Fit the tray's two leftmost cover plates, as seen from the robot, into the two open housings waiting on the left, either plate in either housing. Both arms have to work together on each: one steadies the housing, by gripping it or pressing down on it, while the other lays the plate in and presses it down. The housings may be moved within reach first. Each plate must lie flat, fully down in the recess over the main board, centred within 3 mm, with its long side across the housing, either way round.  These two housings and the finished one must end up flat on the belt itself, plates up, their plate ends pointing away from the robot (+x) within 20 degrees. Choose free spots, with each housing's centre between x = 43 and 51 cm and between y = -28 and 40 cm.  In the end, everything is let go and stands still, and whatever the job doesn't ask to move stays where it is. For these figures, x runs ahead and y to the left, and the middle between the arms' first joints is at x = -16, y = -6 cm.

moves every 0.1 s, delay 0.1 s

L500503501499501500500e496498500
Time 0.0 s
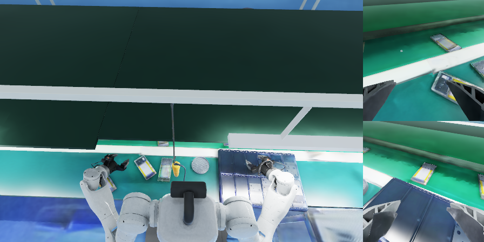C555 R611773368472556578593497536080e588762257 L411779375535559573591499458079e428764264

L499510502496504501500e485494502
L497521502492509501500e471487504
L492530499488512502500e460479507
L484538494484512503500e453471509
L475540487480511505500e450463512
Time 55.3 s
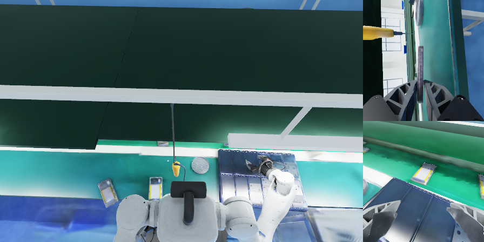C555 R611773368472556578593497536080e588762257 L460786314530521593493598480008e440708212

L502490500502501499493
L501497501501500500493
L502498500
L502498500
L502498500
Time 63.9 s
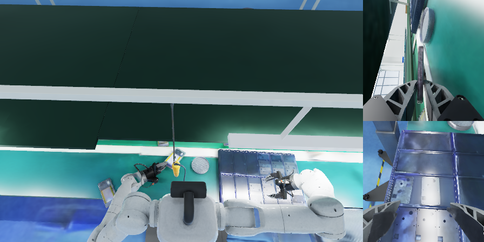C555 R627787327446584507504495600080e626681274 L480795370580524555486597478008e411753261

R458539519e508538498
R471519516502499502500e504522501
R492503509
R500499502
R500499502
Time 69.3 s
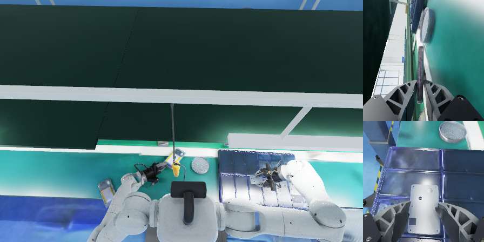C555 R612780337446584506504495600044e626684270 L480795370580524555486597478008e411753261

R500497501
R501497501
R501497502
R501497502
R501497502
R500498502
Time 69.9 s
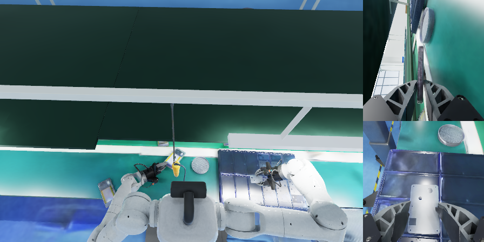C555 R612779337446584507504494600044e626683269 L480795370580524555486597478008e411753261

R500499501
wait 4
R497501504501502501490e501502500
R487505515502506504490e503510502
R472511529502511509490e505522507
R458515543503515514490e507533512
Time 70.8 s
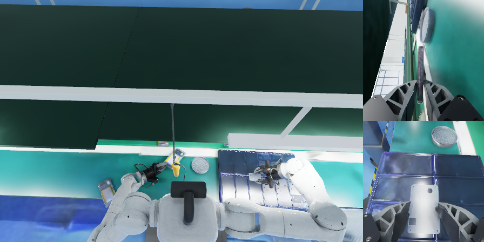C555 R607780344442580514513492599044e626688271 L480795370580524555486597478008e411753261

R447517554503518517490e506541518
R437517561501520519490e503547525
R427516565497520519490e499549534
R419514565494517518490e493549543
R410513560491514515490e486546551
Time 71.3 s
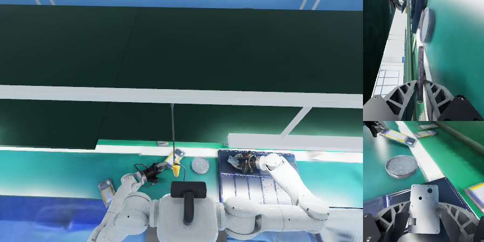C555 R577788377430561538549502587044e626707285 L480795370580524555486597478008e411753261

R404513549488510511490e479539556
R399510537486505506490e472530560
R400508524486501501490e466521561
R404506511487497496490e462511559
R415505499488494491490e460503555
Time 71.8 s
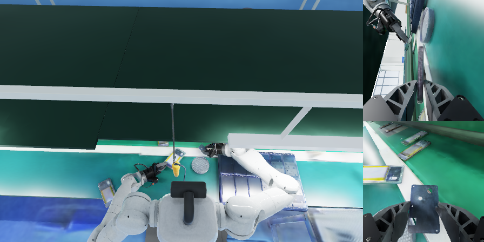C555 R535794395429563533559526577044e616722310 L480795370580524555486597478008e411753261

R428503491491492488490e460497548
R443501487494491487490e463492540
R458501486496492488490e468490531
R472501489497494490490e475491522
R485501493499496494490e485495513
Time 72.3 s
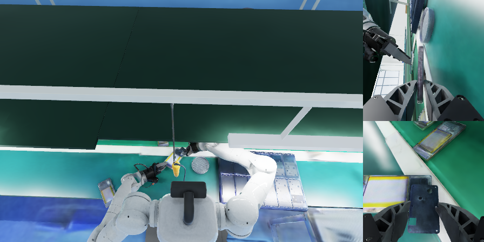C555 R506796391441579515555526579044e600720331 L480795370580524555486597478008e411753261

R494501497500498498490e494498505
R499502498
R499502498
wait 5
R495504502e494502503
R486512506e484506508
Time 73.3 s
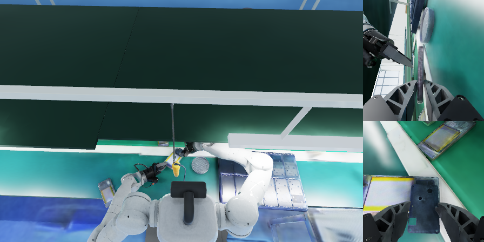C555 R503797390443581513554524580044e596720334 L480795370580524555486597478008e411753261

R483515507e481507509
R490510502e488505505
R498504500
hold
hold
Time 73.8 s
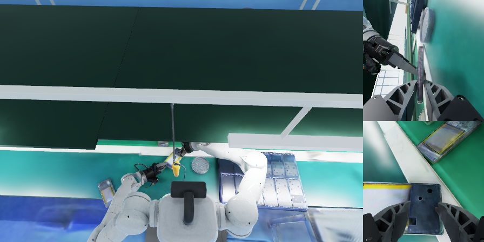C555 R499801392443581513554525580044e592721336 L480795370580524555486597478008e411753261

hold
R500501501
R500501502
R500501501
R499502500
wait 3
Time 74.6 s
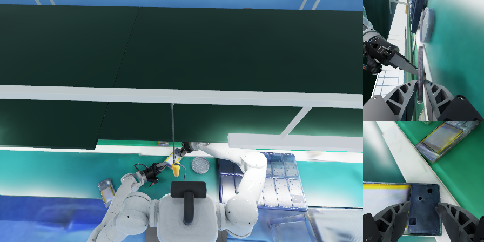C555 R499801392443581513554525580044e591721336 L480795370580524555486597478008e411753261

hold
R500500499500500499514
R500500500500500499510
R500499500500500500508
R500499500500500500506
R500499500500500500506
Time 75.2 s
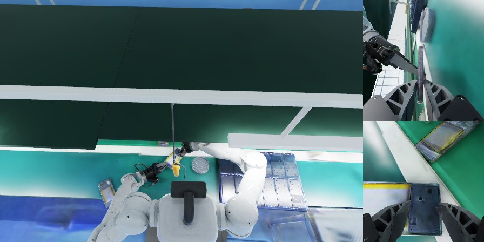C555 R499801392444582513554524580047e591721337 L480795370580524555486597478008e411753261

R500499500500500500506
R500499500499500501506
R500498500497500502506
R500497501496500502506e498494503
R500497501497500502506e498493503
R502497503
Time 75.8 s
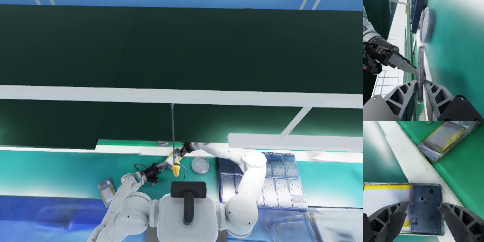C555 R498800392441580510553529579052e591721337 L480795370580524555486597478008e411753261

R502497502
R502497502
R501499501
hold
hold
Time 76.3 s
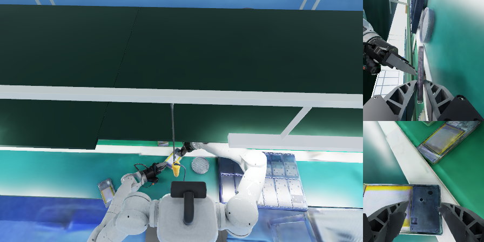C555 R499799392441580510553529580053e591719337 L480795370580524555486597478008e411753261

R500502500502500498468
R499503499505500496468
R498502498503500498480
R499503497
R501504499
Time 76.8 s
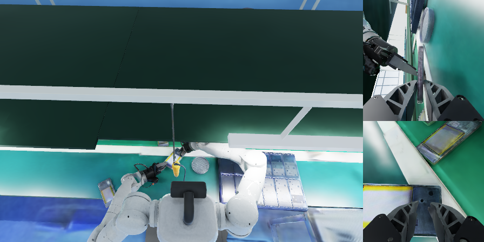C555 R498800392444582513554524581021e591719337 L480795370580524555486597478008e411753261

R501505499
R501506500
R501505500
R501504499
R501502499
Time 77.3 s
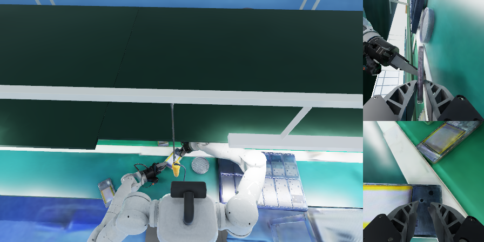C555 R498801392443581513554525580021e591720337 L480795370580524555486597478008e411753261

R501499500
R502494501
R503489502
R502491503
R500496503
Re499495502
Re499495502
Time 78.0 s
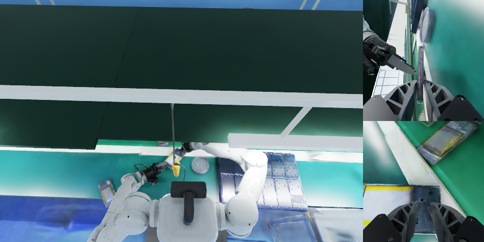C555 R498798392443582513554525580021e591719337 L480795370580524555486597478008e411753261

hold
hold
hold
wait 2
R504500502501500500500e502498499
R514499508503501500500e509497496
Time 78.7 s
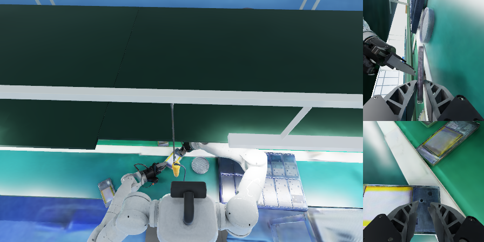C555 R498798393444581513554525580021e592717337 L480795370580524555486597478008e411753261

R530498515505502501500e518495491
R546497520508502502500e527493485
R561497522510502502500e534491479
R573495520511502501500e539489472
R584494514511501500500e542487465
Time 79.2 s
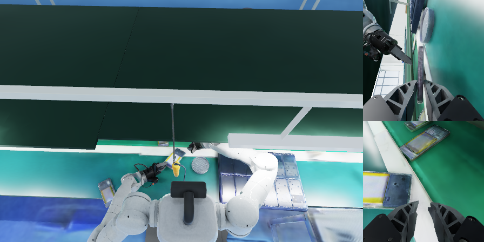C555 R522797401442577527555513582021e605714327 L480795370580524555486597478008e411753261

R591492504512499500500e543486458
R597493491512497498500e542485450
R598494475510495497500e539485443
R596495461508494496500e533485438
R593498447506493495500e527486434
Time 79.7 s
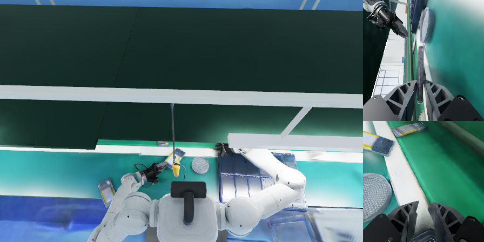C555 R568793392441573536547494588021e622707302 L480795370580524555486597478008e411753261

R586501433504491494500e520488431
R577504422502490493500e513489431
R567507415500491494500e506490432
R557509411497491494500e500492436
R546509412496491495500e495496441
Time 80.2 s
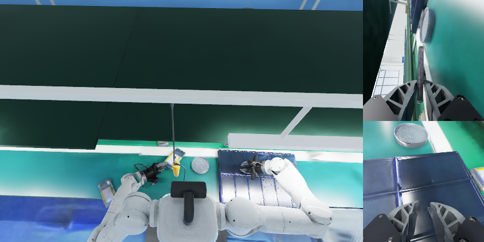C555 R601795356443578527529488595021e628702273 L480795370580524555486597478008e411753261

R535506421497492496500e491498447
R527507428496493496500e489498455
R519505440496494497500e489499464
R512503456497496498500e491500474
R506502474e494500485
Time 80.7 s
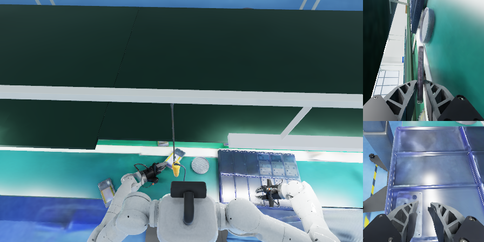C555 R615799317447584513514494599021e623701250 L480795370580524555486597478008e411753261

R501501489e498500494
R499501497
R499500499
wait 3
L499486500501498500493e499496494
L499462498502496499493e495488485
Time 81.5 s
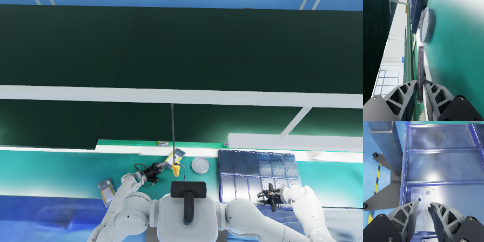C555 R616799315446584513514494599021e622701247 L480795370580525555486596478008e411752260

L501453497502497498493e493486484
L504468498503500498493e496492492
L502488499
L501495500
L501495501
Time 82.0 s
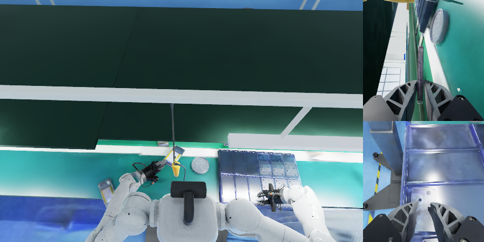C555 R616799315446584513514494599021e622700247 L480784369578523558487597479008e409749256

L501495501
L501495501
L501495501
L501496500
L501497500
L500499500
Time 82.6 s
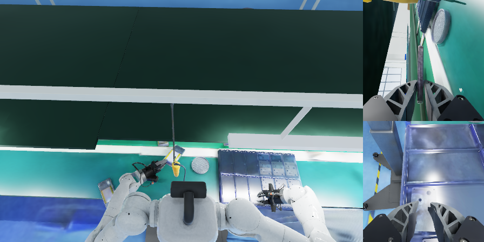C555 R616799314446584513514494599021e622700247 L480783369578522558488597479008e409749256

hold
L495502505500499501493e501501502
L480506520501496504493e503507507
L459511539501491508493e506514516
L438512557502487510493e509519525
L421510568502484511493e512523535
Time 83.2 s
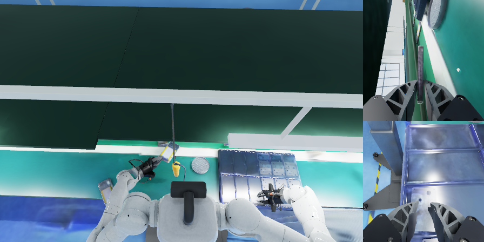C555 R616799314446584513514494599021e622700247 L470786380572527564482596479008e411752261

L409506573501481509493e514523543
L404500572501479506493e515521550
L407497567499478502493e516517555
L417496560497480498493e517511559
L432495552497483494493e516505560
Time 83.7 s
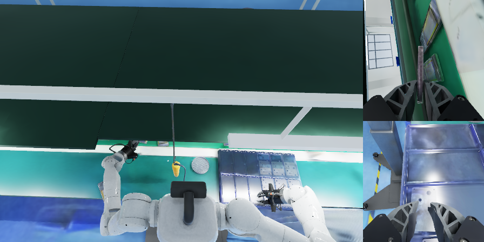C555 R616799314446584513514494599021e622700247 L423789417541536584480593470008e420762286

L449496544497486491493e515499556
L468498537497490489493e514495550
L483498531497493490493e512493543
L493498524498496492493e510492533
L499498515499498494493e506494520
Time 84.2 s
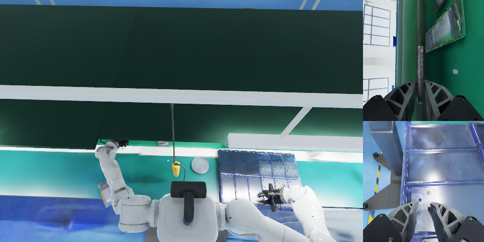C555 R616799314446584513514494599021e622700247 L409789435533536587499593462008e427761307

L500499506499499497493e502497508
hold
hold
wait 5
L500507499e499500499
L500519497e497500497
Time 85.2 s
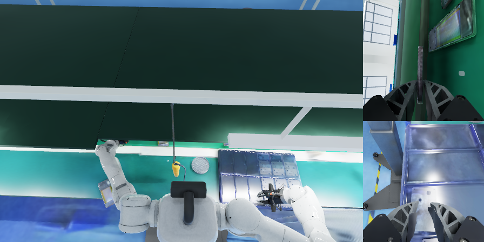C555 R616799314446584513514494599021e622700247 L409789436533536588502592462008e428760311

L501525494e497500496
L501518494e498500497
L501507498
hold
hold
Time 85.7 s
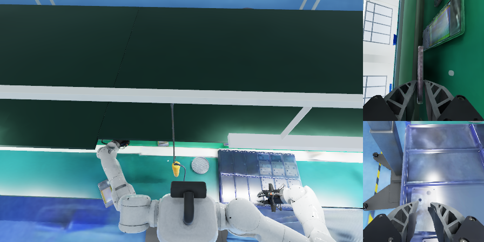C555 R616799314446584513514494599021e622700247 L409795435533536588502592462008e427760310

hold
R500500500499499500533 L501503497497501502526
R500500500499499500533 L500505496494502504526
R500500501500500500521 L500510495490502506520
L500513495488502507500e490494500
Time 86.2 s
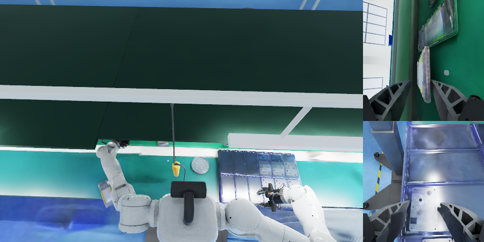C555 R615799315446584512513495599054e622700248 L408797434532545583497589454032e426760310

L501510497490502506500e488494499
L501513496489503507500
L503516496487503508500
L501509498492501505500
L501507497493501504500
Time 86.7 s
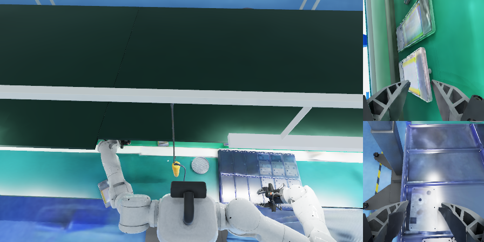C555 R616799314446584512513494599054e622700247 L409802432529561574486579440033e423757312

L500510494491502505500
L501504491494501504500e493498495
L501501487e493503485
L501503489
L501500492
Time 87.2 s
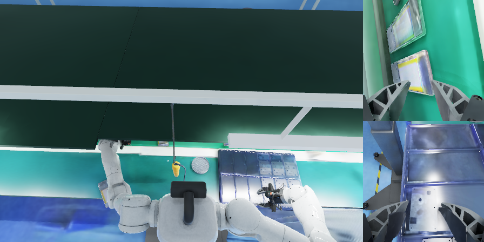C555 R616799314446584512513494599054e622700247 L409804429526568568481573434033e421757310

L500494493
L499492492
L498495494
L498495495500500500500
L499495495501500499500
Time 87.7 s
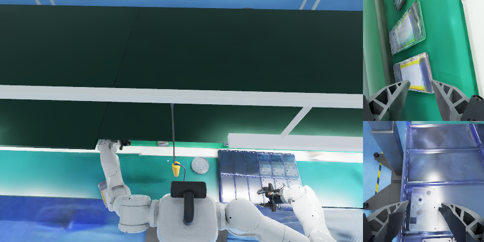C555 R616799314446584512513495599054e622700247 L409800426527568568481573434033e421758308

L499495495
L499496495e494499492
L499496496500500500500e494499492
L500498495500500500500
L501499496
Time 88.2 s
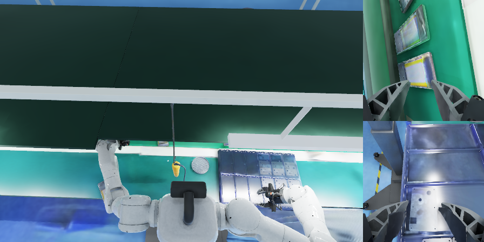C555 R616799314446584512513495599054e622700247 L409797425527567569482574436033e419758305

L499499496500499500500
L499498497
L500498496500500499500
L500498497
L499499496500500500500
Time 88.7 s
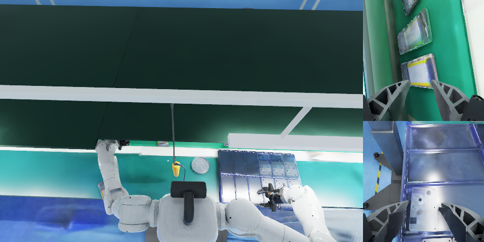C555 R616799314446584512513495599054e622700247 L409795424528566570483575436033e419758304

L499498496
L499498496501500500500
L499498497
L500498496
L500499497
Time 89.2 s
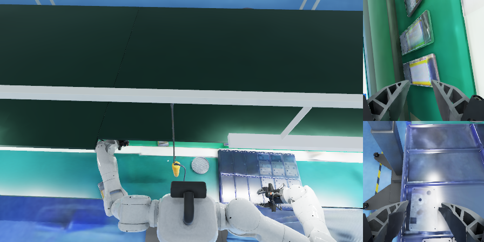C555 R616799314446584512513495599054e622700247 L409792423528564571483576438033e419759303

L499501498
L499503498
L499503498
L499502498
L499502499
hold
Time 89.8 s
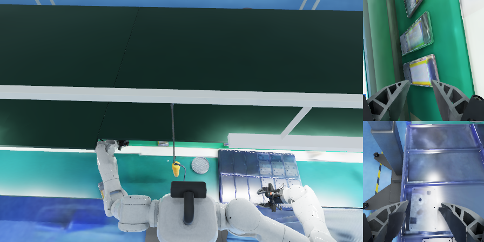C555 R616799314446584512513495599054e622700247 L409792423528565571483576438033e419759302

hold
L499501498500499499500e500501498
L497503494501498498500e499502492
L495505489502498498500e497503485
L492507483502497498500e495503478
L489508477502495497500e494502471
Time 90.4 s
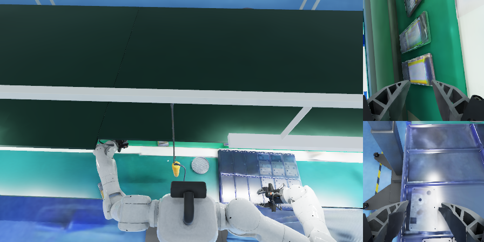C555 R616799314446584512513495599054e622700247 L407794419528562573487578439033e417759296

L487508471502495497500e493501464
L485508467503494498500e492498459
L484505464503494498500e491494455
L486503461503494498500e490490453
L486498460504494498500e490485451
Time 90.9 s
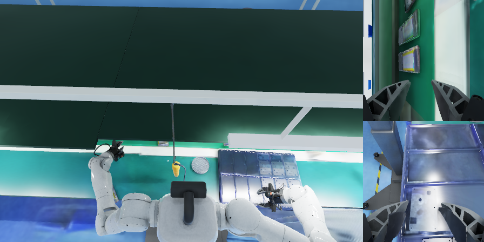C555 R616799314446584512513495599054e622700247 L400796406523557579497582442033e413758279

L489496459503495499500e489480451
L491493460503496499500e489475453
L496490463503497499500e489470456
L499489465502497499500e489466460
L504487468502498499500e489463464
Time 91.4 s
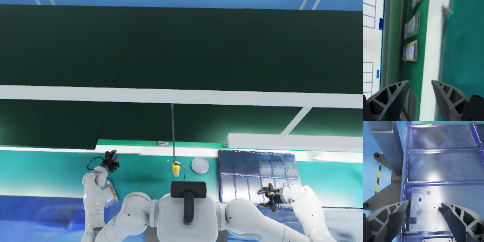C555 R616799314446584512513495599054e622700247 L395790386518549585506586449033e407745256

L508486471502499499500e490461469
L511487474501499499500e491460474
L514488477501500499500e491461479
L517490480501500498500e492463485
L517492482500500497500e493465489
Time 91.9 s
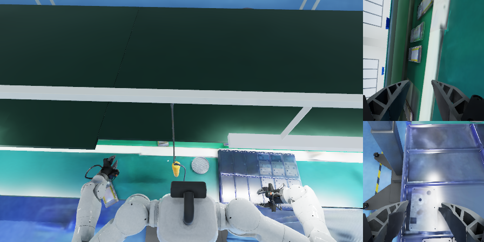C555 R616799314446584512513495599054e622700247 L399783374517545588510588453033e402727244

L517494485e493469493
L515495488499501498500e494474496
L513497491e496479498
L509498493499500499500e497485499
L506499496e498491499
